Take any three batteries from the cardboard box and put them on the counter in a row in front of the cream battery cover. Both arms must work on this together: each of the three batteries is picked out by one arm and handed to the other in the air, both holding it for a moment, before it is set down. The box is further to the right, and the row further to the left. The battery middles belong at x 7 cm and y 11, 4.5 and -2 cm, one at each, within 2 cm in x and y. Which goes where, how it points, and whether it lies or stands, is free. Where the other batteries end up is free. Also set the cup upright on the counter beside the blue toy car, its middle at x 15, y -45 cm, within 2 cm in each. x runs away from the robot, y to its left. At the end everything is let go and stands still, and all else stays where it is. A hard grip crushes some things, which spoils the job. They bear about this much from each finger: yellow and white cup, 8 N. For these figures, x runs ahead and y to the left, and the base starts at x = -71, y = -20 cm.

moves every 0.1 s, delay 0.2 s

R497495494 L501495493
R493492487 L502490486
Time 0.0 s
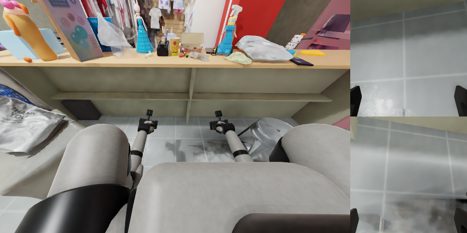C545 R586658384515568572598480499089e572603267 L445655387489564576598521496089e452603268

R489483477 L503481475499499500500
R485483465 L503479464498498501500
R482480462 L503475460498498501500e503511463
R481480463499500500500e489511466 L502476459498498501500e506510465
R480477464e486510469 L504475460
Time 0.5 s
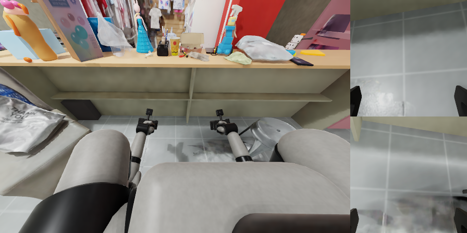C545 R582647376515567573598479499089e572606259 L448645378489565575598521496089e451606259

R479474465 L507473461498499500500
R478471467 L504471465
R480469469499500499500 L504470468499498500500
R486471477 L501472479
R491473485e513496499 L501475489
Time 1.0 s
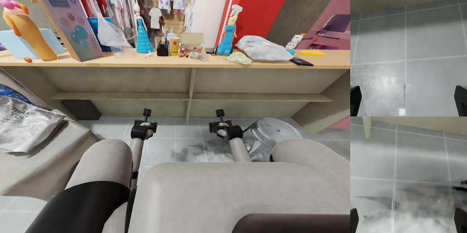C545 R571630358515567573598479499089e569608246 L450628358487567573598521498089e450607246

R497474493e515486502 L498474497
R500474499 L496469501500501503500
R502470500 L498468500
R500467499 L499465500
R500467499 L498464500
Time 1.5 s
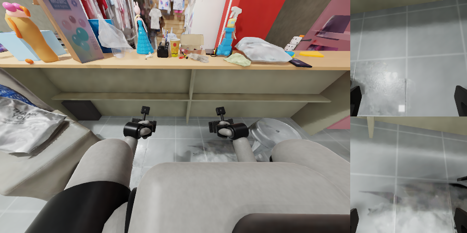C545 R568621354516568572598479499089e572605245 L451620355487568572598521498089e444603246

R501467499 L498464500
R501467500 L498464500
R500466500 L498464500
R500467500 L498464500
R500468499 L498464501
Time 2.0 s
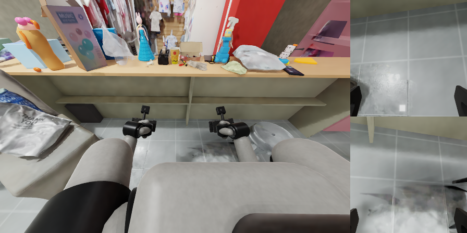C546 R570622354515567572598478500089e577607245 L453621354486568572598521499089e446604245

R501478499 L499475499
R501478499 L499475499
R501475499 L499472499
R500469499 L499467499
R500468499 L499466499
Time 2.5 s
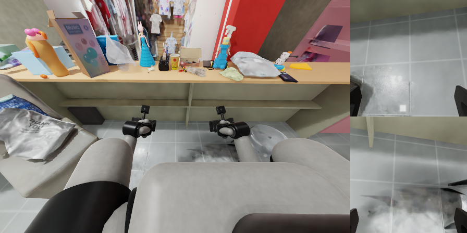C545 R571618354515567572598478500089e577603246 L452617355486568572598521499089e446601246

R500468498 L499466500
R500478499 L499475499
R500477499 L499474499
R500475499 L499472499
R499470499 L499467499
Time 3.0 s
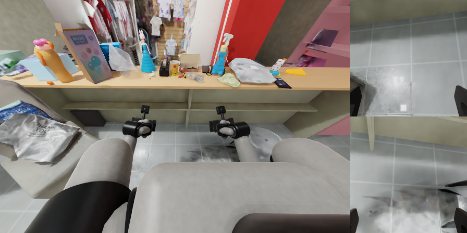C546 R571621354514568572598478502089e580606246 L453621352485568572598521501089e449604243

R500468499 L499465499
R500468499 L499465500
R500478499 L499474499
R499477499 L499474498
R499474499 L500471499
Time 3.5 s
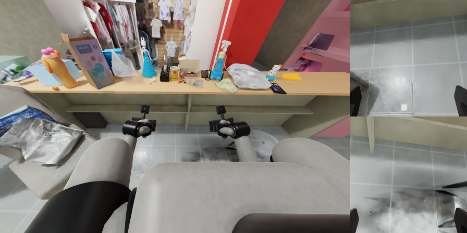C546 R570622356515567572598478501089e577607247 L452621355486568572598521500089e446605246

R498470499 L499468498
R498468499 L499466498
R498467499 L499466499
R499478499 L499476498
R500478499 L499475498
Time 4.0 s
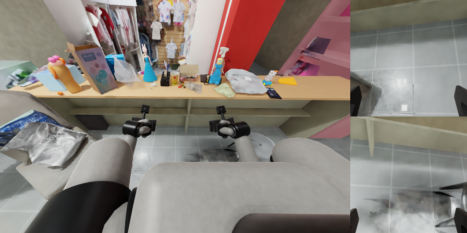C545 R572619354515568572598478500089e579605246 L454618354486568572598521499089e448602245

R499474499 L500472499
R498469499 L499468498
R498468499 L500466499
R499468499 L499466500
R499478499 L499475498
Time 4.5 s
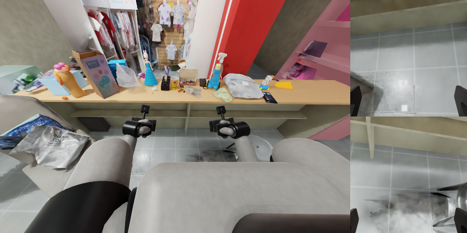C547 R571622353515568572598478500089e578607245 L453621353486568572598521499089e447605244

R500478499 L500474498
R499474499 L500472499
R499470500 L500468499
R499469499 L500467499
R500469499 L500468498
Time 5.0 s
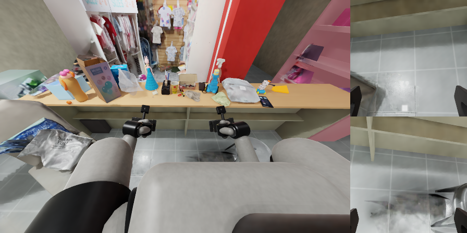C546 R572620355515567572598478500089e579605246 L454619355486568572598521499089e447603246

R500468499 L499469498
R499476499 L499477498
R499483499 L500485499
R499489499 L500492498
R499494499 L500497498e507495496
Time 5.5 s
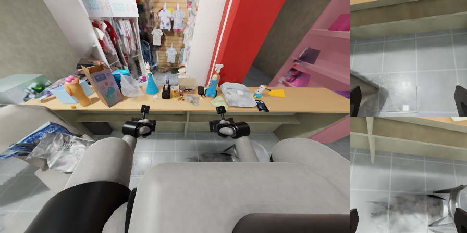C546 R570621350515567572598478500089e577606242 L452620351485567572598522500089e446604242

R499497499 Le507498496
L502501498
L503501498
L503501498
L502500498
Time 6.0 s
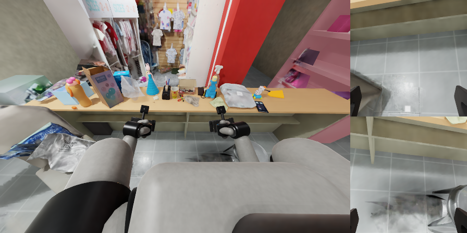C546 R570622352515567572598478500089e577608244 L451622353484567573597523501089e447606243

L501499499
L501498500
hold
R500498500 L501498500
R500498500
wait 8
R495499500501496499500 L503498501500503501500
R490500501501493498500 L507497502501507502500
R481500503501486497500 L512496504501513503500
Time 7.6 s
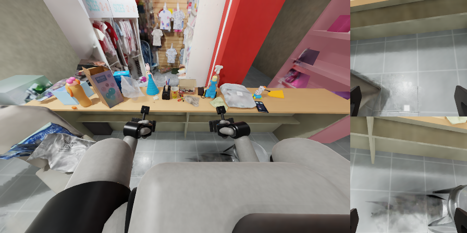C546 R570622352515567572598478500089e578607244 L452622352485567572597522499089e445605242

R475501504500482497500 L516496505500518504500
R475500506500480495500 L518494507501520505500
R475499506501480495500 L516493507501519505500
R476501506501481494500e522485510 L517494506501519505500
R478502506501481494500e519485511 L516494507501519506500
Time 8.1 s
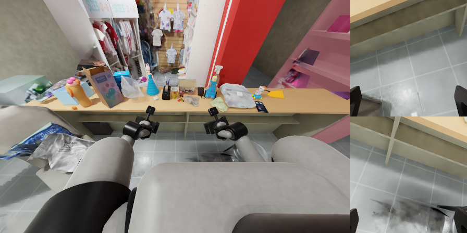C546 R557624353496567574592473530089e590600246 L461622354503567574592527471089e432596244

R476501505501480495500 L515495507501519506500
R479500506502481494500 L513494507501519506500
R479497502499482493500 L503493496498516506500
R480495498497483491500 L496489486496512507500
R482490497496484490500 L492483477495509507500e456392527
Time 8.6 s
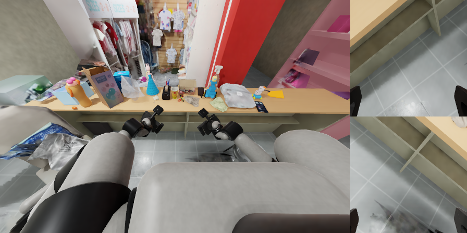C546 R543625354476569569574467558089e600590254 L470621355523568570575533443089e418577250

R485490495495485489500e515465534 L485478474495507508500
R492492498497491492500e511471526 L480481486498504508500
R493491498496491492500 L482479488499504508500
R489493495494488491500 L489481477496506506500
R489493496496490493500 L488480486499504506500
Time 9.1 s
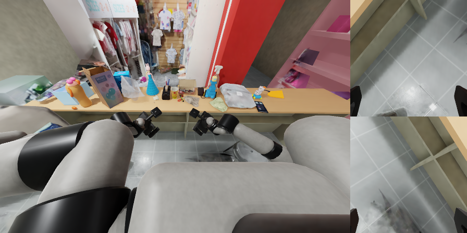C546 R534622351472577557554464576089e605577267 L468616341526577558565531430089e407540256

R494489502499491492500 L487474492501505506500
R489492496495488491500 L489480479496506505500
R490493497496491494500e498472522 L489484485497504504500
R492488504498490493500e496468523 L489478492500505505500
R489492498495486491500 L491482480495507506500
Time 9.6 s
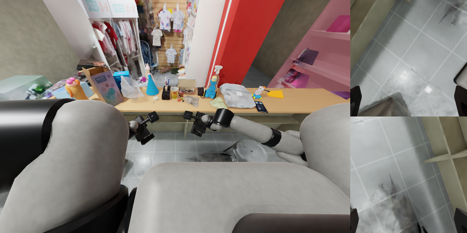C546 R528620346472586543533467588089e605565277 L462609330523583550556531423089e410519250

R486490498495484490500 L488481479494507507500
R488487503496484490500 L488479486496507507500
R489489502495483490500 L490484485495507507500
R490491501495483491500 L491485487495507507500
R490491502495484491500 L492486490495507507500
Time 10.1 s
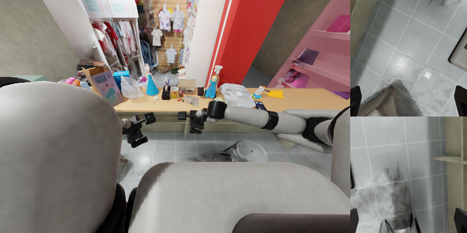C546 R523618343478594526507475597089e601551287 L460604319522590537544525414089e414509242

R491492501494484490500 L492488491494507507500
R490492500494483490500 L494490492494507507500
R491492500495483490500 L495491493494507506500
R492493500495484490500 L497492494493507506500
R492494500495484490500 L496492494493507506500
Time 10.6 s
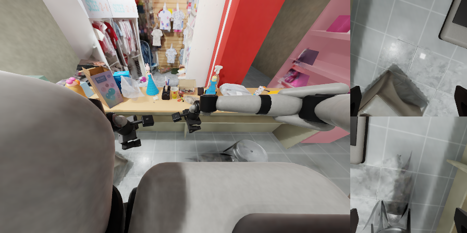C546 R519616341489599508477489597089e593538294 L456600312515596523531518407089e416505236

R494495501497488493500 L498493493494508506500
R497496501499493496500 L497493494494507506500
R500499502499497498500 L498495498497504504500
R501500502 L498495499497504504500
R501499502 L497495496495505504500
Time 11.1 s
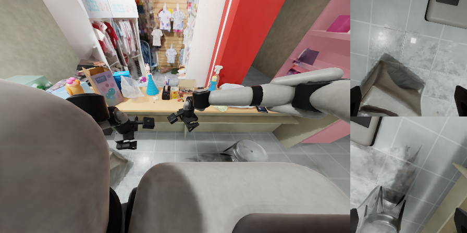C546 R516614340499600500459500591089e587532298 L455598308507599509518508402089e416505236

L498494497496505504500
L498495498497505504500
R501499502 L498495497496505504500
L498496499498503502500e506497498
L499497501e506497497
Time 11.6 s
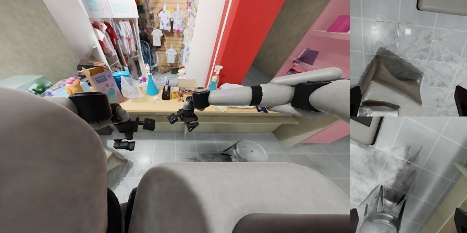C546 R516614340500600500458500591089e586532298 L454596305500600500510500400089e417505236

L496493509503500501500
L497492511504501502500
L497497505
L497497505
L497498504
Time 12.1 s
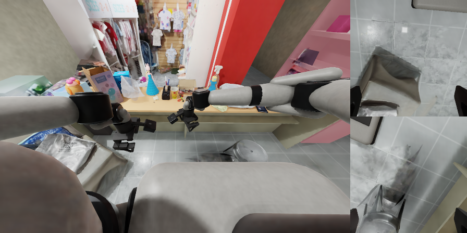C546 R516614341500600500458500591089e586532298 L455596303500600499508499400089e418505236

L497498503
L499497502
L499498502
L499498501
hold
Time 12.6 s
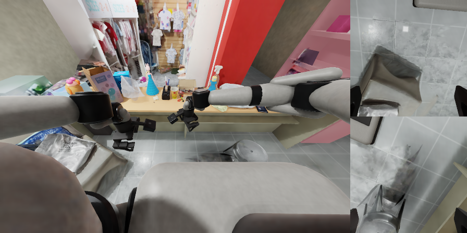C546 R516614341500600500458500591089e586532299 L454596304500600500509500400089e418505237

hold
B505501500
B510501500
B515502500
B518503500
B519504500
B519504500
B519504500
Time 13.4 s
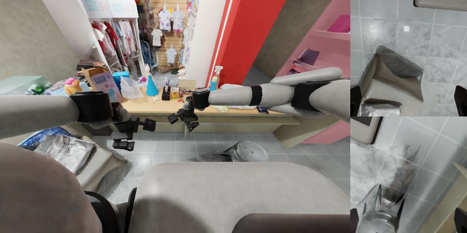C546 R515618345500600500459500591089e585536303 L452600310500600500508500400089e416509242

B519503500
B519503500
B519503500
B519504500
B519504500
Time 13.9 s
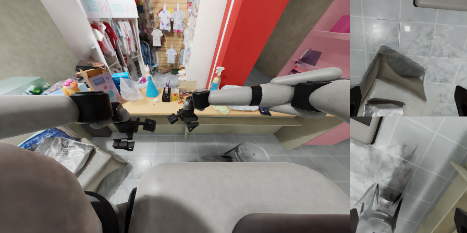C546 R515613345500600500458500591089e585531303 L453595309500600500509500400089e416504241

B519504500
B520504500
B520504500
B520504500
B519504500
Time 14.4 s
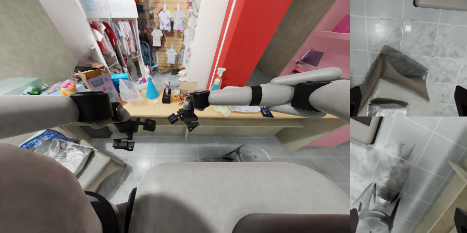C545 R518614344500600500458500591089e588532303 L456596308500600500509500400089e420505240

B519503500
B519503500
B519503500
B519504500
B519504500
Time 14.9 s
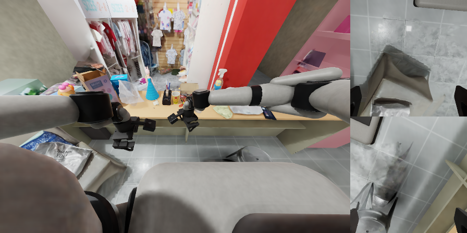C546 R518610345500600500459500591089e588528302 L455592309500600500508500400089e419501241

B519504500
B519504500
B519504500
B519504500
B519503500
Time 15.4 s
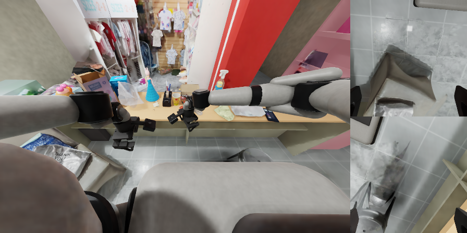C545 R518614345500600500458500591089e588532302 L455596309500600500508500400089e419504241

B519503500
B519503500
B519504500
B519504500
B520504500
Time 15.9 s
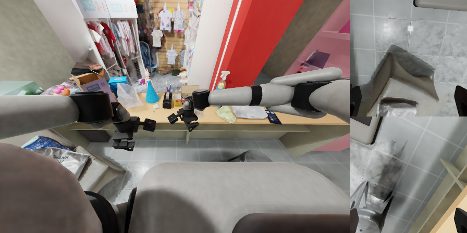C546 R518614343500600500459500591089e588532301 L455596307500600500508500400089e419504239

B520504500
B520504500
B519504500
B519503500
B519503500
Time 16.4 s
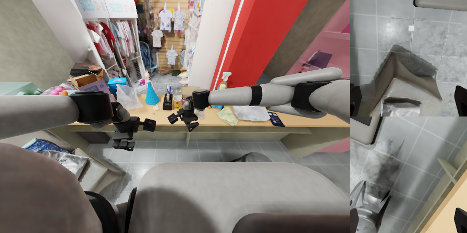C546 R517617343500600500457500590089e588534301 L455598306500600500510500400089e420507238

B519503500
B519504500
B519504500
B519504500
B519504500
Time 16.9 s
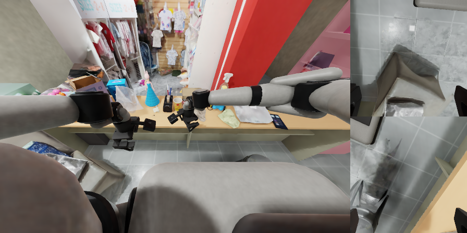C545 R520616344500600500459500591089e590534302 L458598309500600500508500400089e421507241

B520504500
B520503500
B520503500
B519503500
B519504500
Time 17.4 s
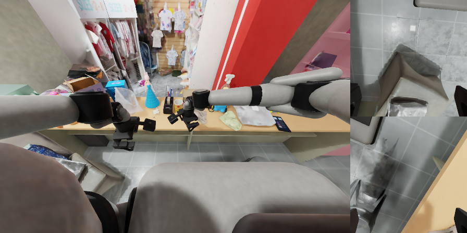C545 R519612345500600500458500591089e589530302 L457594309500600500509500400089e420503240

B519504500
B519504500
B519504500
B519504500
B519504500
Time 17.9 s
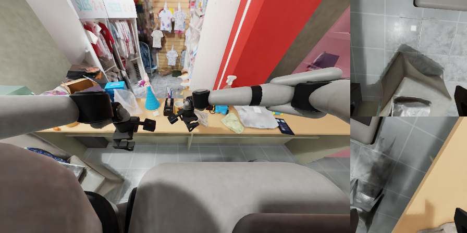C546 R518615341500600500458500591089e588533299 L455597305500600500509500400089e419505236

B519503500
B519503500
B519503500
B519504500
B520504500
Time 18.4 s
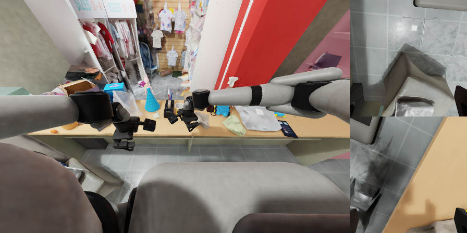C545 R518615341500600500458500591089e588532300 L456596305500600500509500400089e420505237

B520504500
B520504500
B519504500
B519504500
B519503500
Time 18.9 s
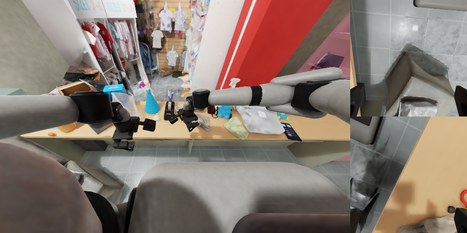C547 R516616343500600500458500591089e586533301 L454597307500600500509500400089e418506238

B519503500
B519503500
B519504500
B519504500
B519504500
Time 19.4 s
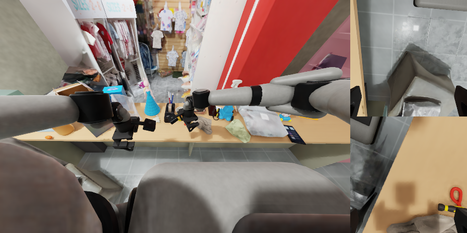C546 R518617343500600500458500591089e587535301 L455599307500600500508500400089e419508239

B519504500
B519504500
B519504500
B519503500
B520503501
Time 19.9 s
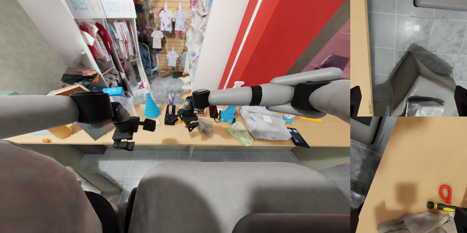C546 R517618341500600500458500591089e587535299 L455599305500600500509500400089e418508237

B520503500
B520504500
B519504500
B519504500
B519504500
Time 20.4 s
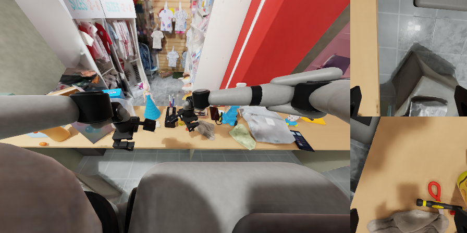C546 R514618346500600500458500591089e584536304 L451600309500600500509500400089e415509241

B519504500
B519504500
B519503500
B519503500
B519503500
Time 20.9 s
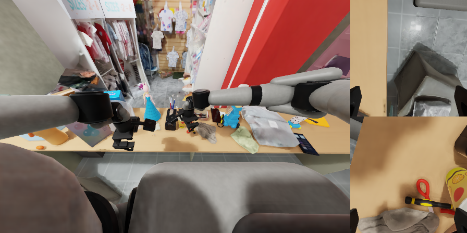C545 R518614344500600500456500590089e589531303 L456595307500600500510500401089e421504238

B519504500
B519504500
B519504500
B520504500
B520503500
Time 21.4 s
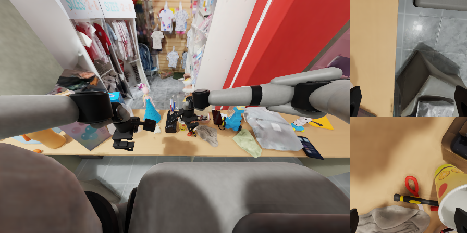C546 R517618341500600500458500591089e587535299 L454599304500600500509500400089e418508236

B520503500
B519503500
B519504500
B519504500
B519504500
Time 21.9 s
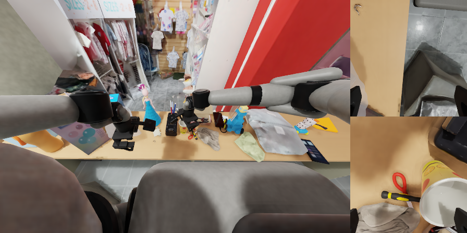C545 R514614349500600500459500591089e584531307 L452595314500600500508500400089e415504246

B519504500
B519504500
B519504500
B519503500
B519503500
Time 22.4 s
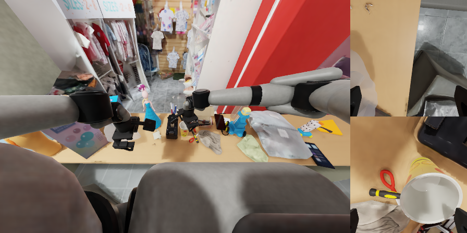C546 R518618343500600500457500590089e589535302 L456599307500600500509500400089e421508238

B519503500
B519504500
B514503500
B509502500
B505502500
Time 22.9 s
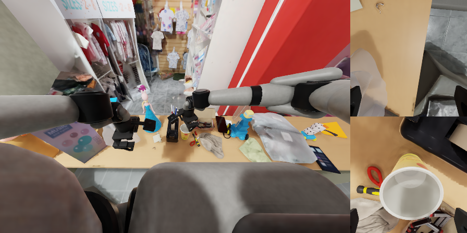C546 R517614343500600500456500590089e588532302 L455596305500600500511500401089e421505236

hold
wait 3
R500502500
R500505499
R500510499
R501515498
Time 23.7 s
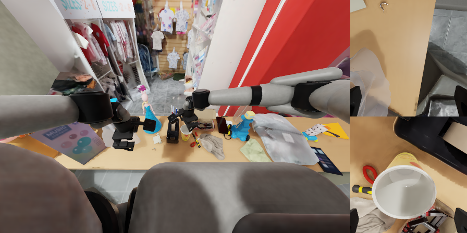C546 R516616343500600500458500591089e586534301 L453597306500600500509500400089e417506238

R501516497
R500513498
R498511499
R499511499
R499511498
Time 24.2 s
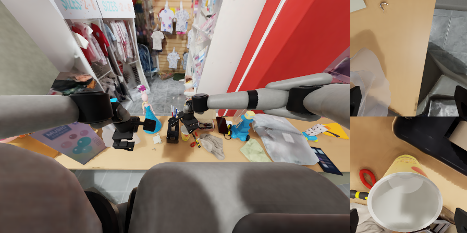C546 R516622343500600500458500591089e585537301 L453597306500600500509500400089e417506238

R500511499
R499511499
R499511499
R499510498501500500486
R499508499501500500486
